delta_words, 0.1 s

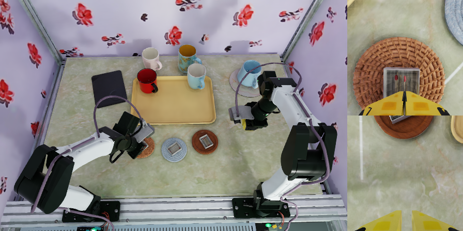R 277 835 446, -26 96 -3, -11 0 99, 9. L -134 922 397, 28 92 28, 70 0 -71, 1. Camera 955, 0 86 51, 100 0 0

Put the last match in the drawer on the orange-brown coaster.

R right 0 tipaway 0 close 1 L right 4 up 9 away 3 tipaway 2 cw 1 tipright 2 close 1
